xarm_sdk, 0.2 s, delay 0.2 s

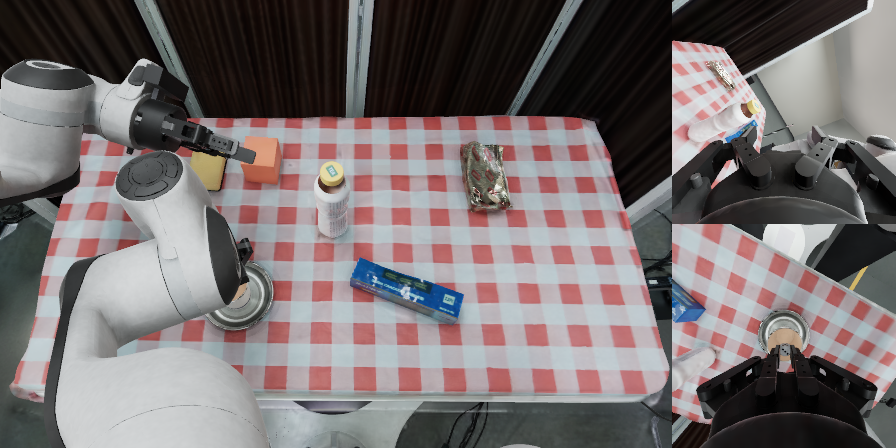R 374 158 130, -1 0 -100, -42 91 0, 16. L 515 107 289, -31 -95 -5, -41 8 91, 85. Camera 136 -34 858, 42 0 -91, 0 -100 0
right.set_servo_cartesian([373.9, 157.9, 130.2, 180.0, -0.4, -155.0])
right.set_gripper_position(161)
left.set_servo_cartesian([515.0, 106.9, 289.1, 93.4, -24.6, -19.3])
left.set_gripper_position(847)

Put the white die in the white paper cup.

right.set_servo_cartesian([372.5, 158.2, 89.9, 180.1, -0.3, -155.0])
right.set_gripper_position(137)
left.set_servo_cartesian([515.0, 106.9, 289.1, 93.4, -24.6, -19.2])
left.set_gripper_position(850)
